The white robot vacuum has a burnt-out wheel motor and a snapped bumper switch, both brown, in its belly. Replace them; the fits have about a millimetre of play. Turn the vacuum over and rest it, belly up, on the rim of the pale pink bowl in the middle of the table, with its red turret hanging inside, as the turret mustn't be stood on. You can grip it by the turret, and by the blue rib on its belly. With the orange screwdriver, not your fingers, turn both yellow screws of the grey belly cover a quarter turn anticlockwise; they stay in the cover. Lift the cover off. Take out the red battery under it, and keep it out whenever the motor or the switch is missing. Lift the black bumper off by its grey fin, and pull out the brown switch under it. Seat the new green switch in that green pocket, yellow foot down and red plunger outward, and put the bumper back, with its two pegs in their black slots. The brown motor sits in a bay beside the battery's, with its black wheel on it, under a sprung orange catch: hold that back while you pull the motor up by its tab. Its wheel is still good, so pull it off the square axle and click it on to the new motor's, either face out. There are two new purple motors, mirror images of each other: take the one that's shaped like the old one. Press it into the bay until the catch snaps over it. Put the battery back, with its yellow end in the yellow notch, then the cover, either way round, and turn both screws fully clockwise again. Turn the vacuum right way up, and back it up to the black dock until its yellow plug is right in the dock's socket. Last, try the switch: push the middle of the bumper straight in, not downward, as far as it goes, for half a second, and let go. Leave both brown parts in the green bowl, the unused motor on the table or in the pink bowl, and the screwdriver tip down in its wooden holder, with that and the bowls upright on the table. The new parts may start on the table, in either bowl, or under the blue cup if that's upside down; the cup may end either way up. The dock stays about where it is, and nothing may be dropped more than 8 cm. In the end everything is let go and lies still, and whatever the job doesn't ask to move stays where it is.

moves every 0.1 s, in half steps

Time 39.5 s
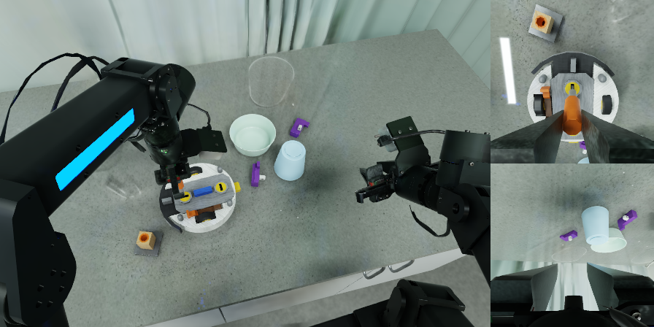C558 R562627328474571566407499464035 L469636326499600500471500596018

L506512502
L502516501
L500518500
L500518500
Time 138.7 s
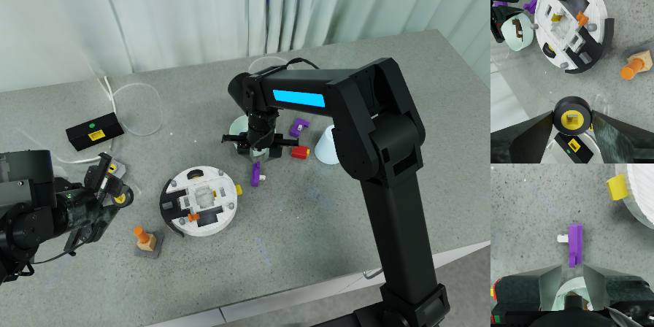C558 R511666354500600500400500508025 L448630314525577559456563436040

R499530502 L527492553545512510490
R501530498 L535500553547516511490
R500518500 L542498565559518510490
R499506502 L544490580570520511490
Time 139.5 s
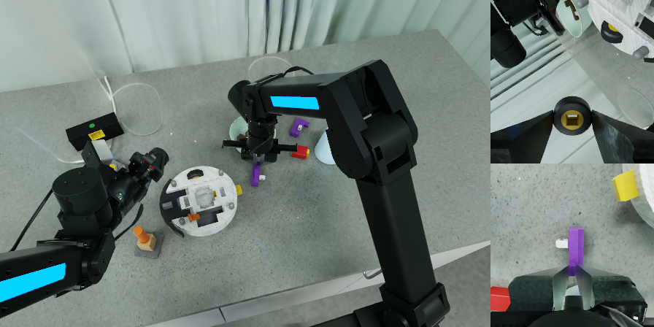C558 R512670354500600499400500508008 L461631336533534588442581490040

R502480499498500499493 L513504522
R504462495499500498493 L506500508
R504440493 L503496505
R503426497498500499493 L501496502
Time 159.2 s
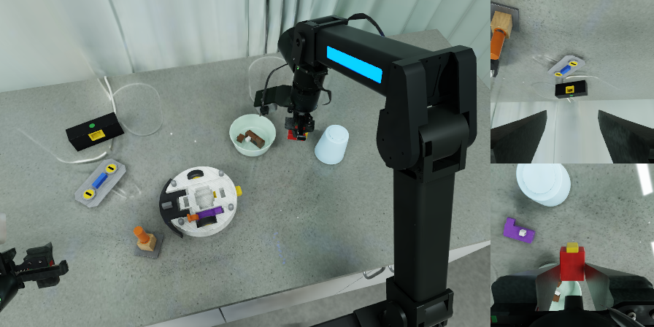C558 R531646363500600499487499401030 L418626288487570570402500481054

R399482431502476501490
R391490427502476499490
R390492423502476499490
R390490423504476499490
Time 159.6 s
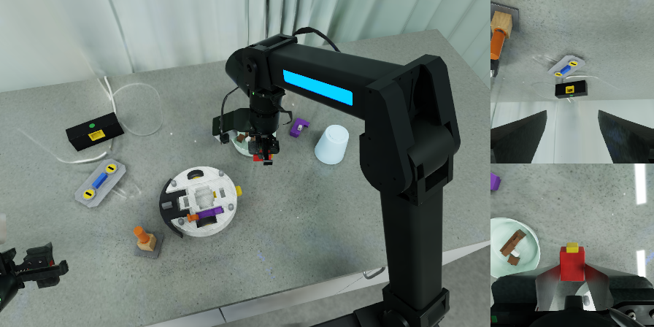C558 R510645347501600498506498400030 L418626288487570570402500481054

R392490425504476499490
R392490425504476499490
R396494432504478501490
R401498438504480501490
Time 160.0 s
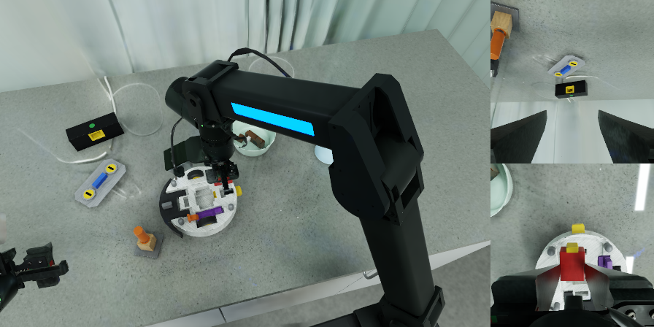C558 R489646333500600499523499403030 L418626288487570570402500481054

R429514458504486501490
R451528474504490501490
R479536494
R495540503504502499490
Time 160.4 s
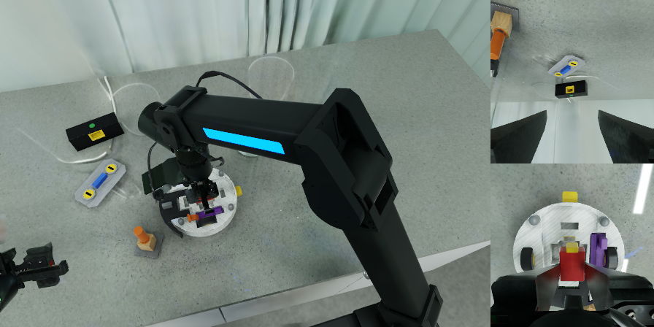C558 R481652327501600499530499405030 L418626288487570570402500481054

R500522506
R500506506
R498494506
R498492506
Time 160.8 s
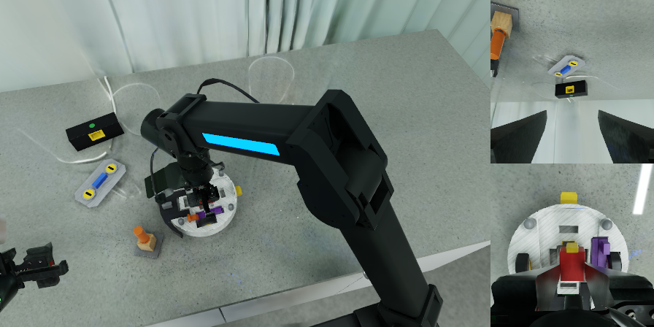C558 R481655327501600499529498404030 L418626288487570570402500481054

R498492506
R500492506
R499492504
R497492503
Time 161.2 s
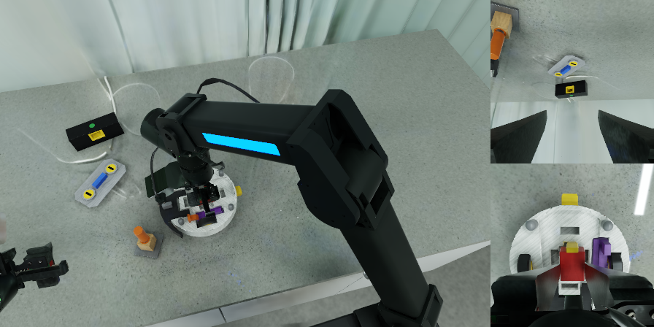C558 R481655327502600500529499404030 L418626288487570570402500481054

R498494501
hold
hold
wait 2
R500496506517500492490
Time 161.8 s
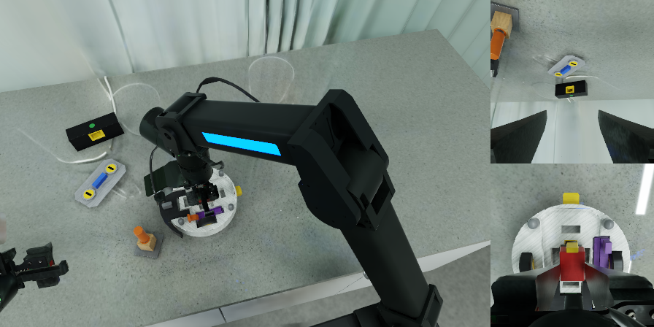C558 R481654328502600502529501404030 L418626288487570570402500481054

R501492511536500483490
R498492506541500480490
R500496500538502483490
R504510499522502489490
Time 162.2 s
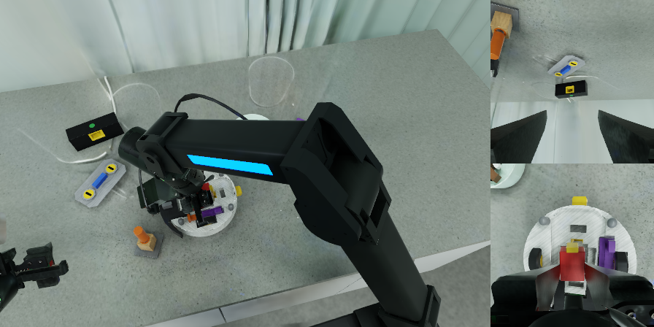C558 R480653328512596524531519407030 L418626288487570570402500481054

R504520499507502496490
R504516501
R506512502
R506510502
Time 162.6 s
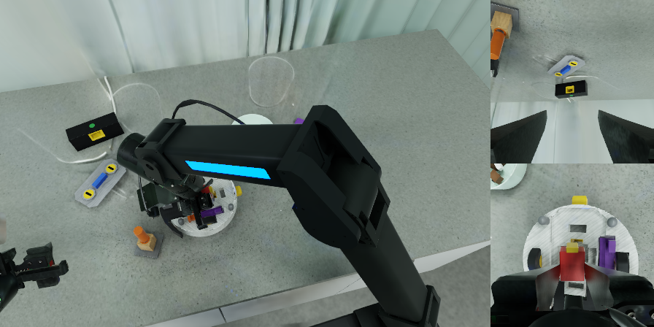C558 R480654328512596526531521407030 L418626288487570570402500481054

R504510499
R504510495
R503510490496500499490
R499508487
R496506484494500500490
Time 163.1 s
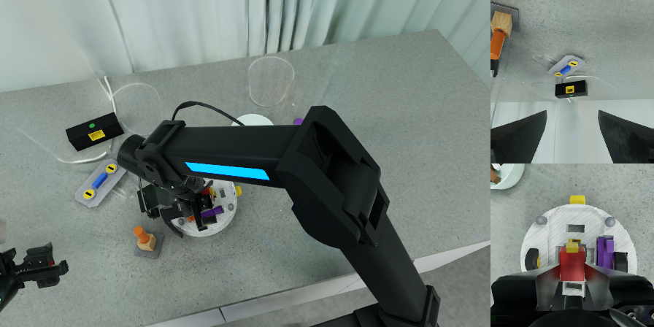C558 R480654327512596525530521407030 L418626288487570570402500481054

R497508487484500506490
R499510489475500510490
R498512491469498514490
R498512491467496514490
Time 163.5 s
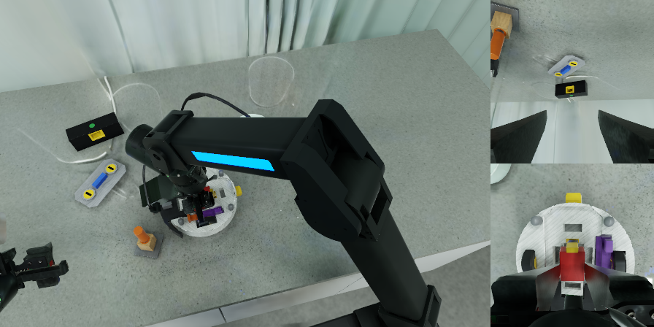C558 R480655327507599514528511405030 L418626288487570570402500481054

R498512493470496512490
R497510495472496511490
R499516498483496508490
R500520500493496504490
